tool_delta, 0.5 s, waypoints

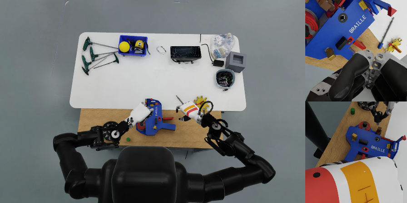R 149 1098 257, -62 77 -17, -33 -6 94, 32, tips -41 125 185, -43 178 202, -46 125 145, -65 132 133, -87 137 128. L -10 1136 270, 56 83 7, 56 -44 70, 23, tips 36 109 196, 39 167 208, 41 119 149, 61 124 139, 84 127 136. Camera 1306, 0 96 29, 100 0 0

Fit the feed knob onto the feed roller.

R376441414510458491507t500501500i500499500l500500500 L544494546506505441477i500500500m500500500
